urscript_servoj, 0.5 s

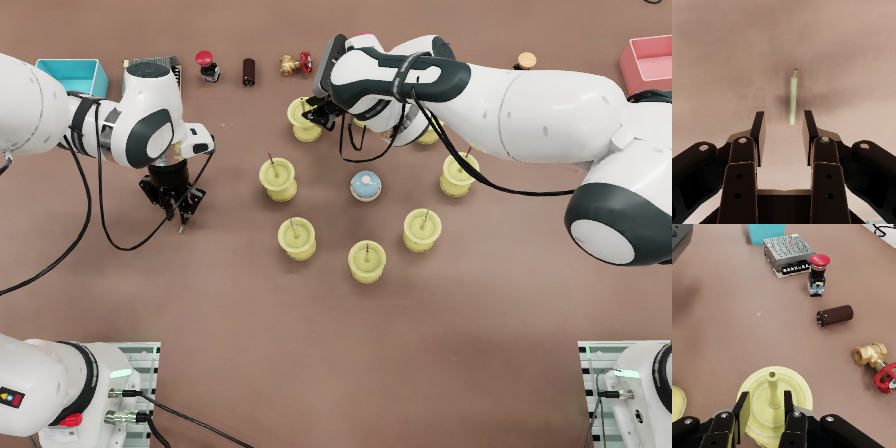R joints 48 49 2 -84 73 163 -92, 545 112 102, 18 68 -71, 96 -27 0, 31. L joints -19 18 -1 -140 -2 134 -2, 335 400 29, -41 13 -90, -29 -96 0, 31. Camera -36 21 1051, 32 4 -95, 0 -100 -4
servoj([0.8381, 0.8527, 0.0308, -1.4734, 1.2754, 2.8408, -1.6105]) # right
rq_move(165) # right
servoj([-0.3244, 0.3197, -0.0160, -2.4465, -0.0333, 2.3332, -0.0278]) # left
rq_move(166) # left

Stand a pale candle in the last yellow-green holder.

servoj([0.8570, 0.8993, 0.0133, -1.4156, 1.2551, 2.8458, -1.5720]) # right
rq_move(164) # right
servoj([-0.3236, 0.3628, -0.0196, -2.4287, -0.0372, 2.3650, -0.0228]) # left
rq_move(163) # left
